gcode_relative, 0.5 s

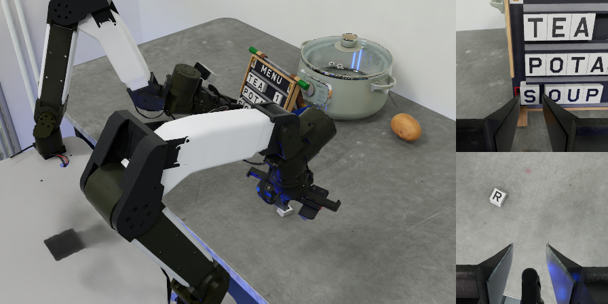R 236 -282 101, 32 10 -94, 29 -96 0, 37. L 413 103 69, 93 -11 -35, -12 -99 0, 25. Camera -263 -715 736, 49 62 -61, 78 -62 0

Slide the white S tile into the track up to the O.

T2 G91 G1 X5.3 Y20.0 Z-0.9 A0.1 B0.1 C0.0 S0.5
